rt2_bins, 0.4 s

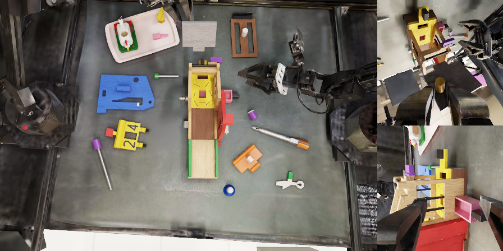R 127 -116 78, 27 87 -42, 5 -45 -89, 62. L 203 56 201, -76 -46 -46, 25 -86 44, 15. Camera -225 26 863, 25 2 -97, 5 -100 0

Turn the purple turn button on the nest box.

0 128 128 128 128 128 128 1 134 115 84 128 128 128 255
